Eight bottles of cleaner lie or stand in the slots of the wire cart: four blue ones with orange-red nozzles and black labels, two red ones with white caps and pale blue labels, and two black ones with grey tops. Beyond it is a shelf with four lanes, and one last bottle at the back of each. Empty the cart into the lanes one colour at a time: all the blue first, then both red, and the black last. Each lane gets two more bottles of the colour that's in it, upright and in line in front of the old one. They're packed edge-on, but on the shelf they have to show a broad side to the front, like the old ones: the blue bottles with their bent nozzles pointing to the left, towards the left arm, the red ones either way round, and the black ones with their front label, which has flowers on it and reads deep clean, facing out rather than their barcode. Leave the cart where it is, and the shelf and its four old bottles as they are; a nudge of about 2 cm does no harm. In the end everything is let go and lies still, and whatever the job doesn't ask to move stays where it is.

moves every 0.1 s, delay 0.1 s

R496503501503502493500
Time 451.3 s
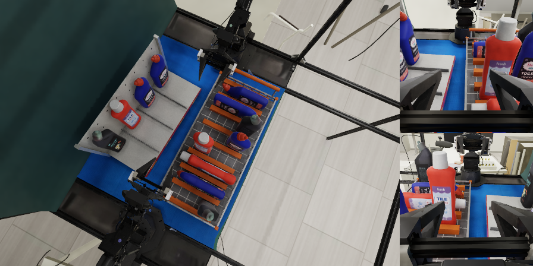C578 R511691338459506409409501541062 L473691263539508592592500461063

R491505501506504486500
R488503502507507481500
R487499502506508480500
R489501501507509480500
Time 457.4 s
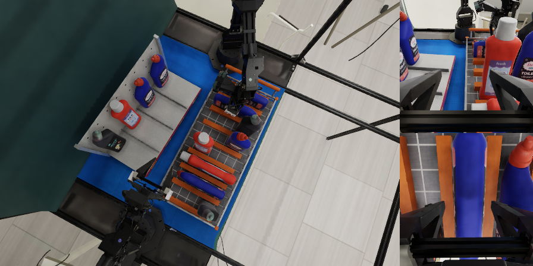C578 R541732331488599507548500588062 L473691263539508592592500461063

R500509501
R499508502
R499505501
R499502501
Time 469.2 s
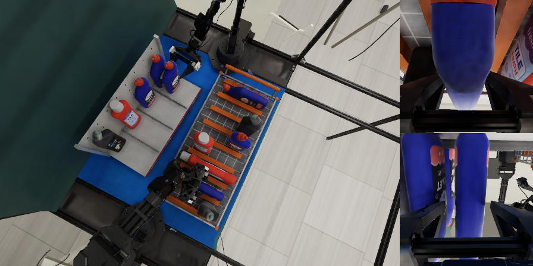C578 R474730367446516417584499445060 L508737240537589472548507587044

R513456510502492503500 L494454514509505499490
R508455504504491503500 L491462517511506501490
R504460500503492503500 L490470518511506502490
R502460497504492503500 L490474518512507502490
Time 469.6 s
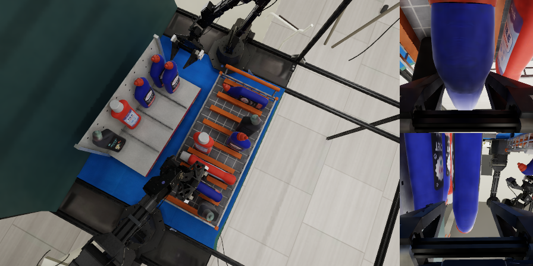C578 R479716372452517414587500451060 L505725242532592475556503583044

R501457494504492502500 L490475518514508502490
R501459493504493502500 L491476517513507502490
R502461486505492501500 L492475518514508503490
R502460480505491500500 L491476519515509504490
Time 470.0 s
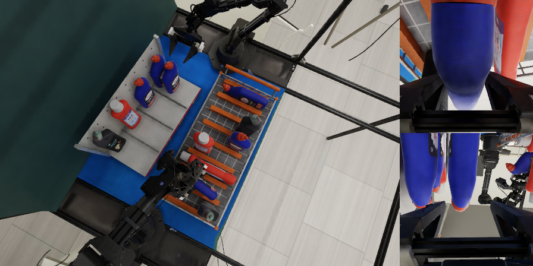C578 R480704371458522412590503457060 L500721246524596483564498577044

R502466481504492501500 L493478516513508503490
R502469477504492501500 L494477517514509503490
R502470472505491499500 L494476518516511504490
R502476476504492499500 L496477515513509503490
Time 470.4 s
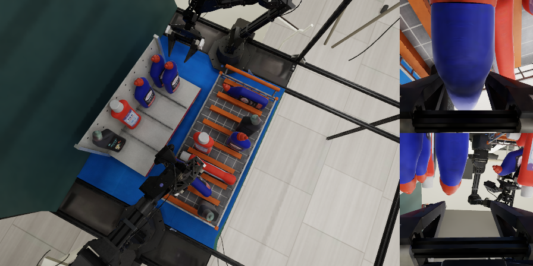C578 R481695365465526410593504464060 L497718250516598491571495570044

R501478472504492499500 L495477516514509503490
R499479467505492499500 L494476518515511504490
R500482471504493500500 L496477516513508502490
R499483469504493500500 L495476517514508503490
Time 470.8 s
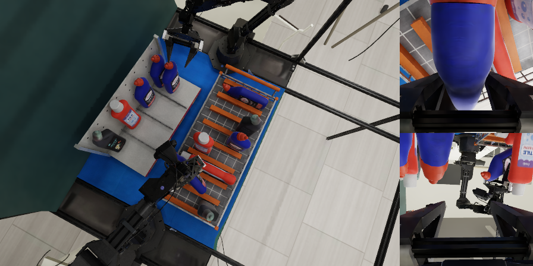C578 R482689355475533409597503475060 L493714255507600503581492558044

R496484466504493498500 L494475518516509504490
R498485468503493499500 L496476516514508503490
R499485466503493499500 L496475517514509503490
R497485463504493499500 L496474519515510504490
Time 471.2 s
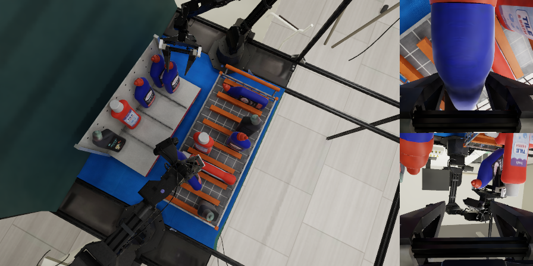C578 R482687345483539409598502482060 L491711259501599514587492549044

R499485465503493499500 L496475518514508504490
R499485464503493500500 L495474518515508504490
R499485461503494500500 L495473519516510504490
R500486463503494500500 L496474518515509503490
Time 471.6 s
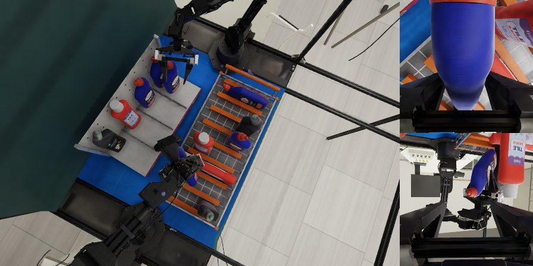C578 R481685333491544411599500490060 L488708264495597525592495538044

R502485462503494500500 L496473519515509503490
R501484460503494500500 L495472520516510504490
R501485462503495500500 L496473519515509504490
R502484461502495501500 L496473518515508504490
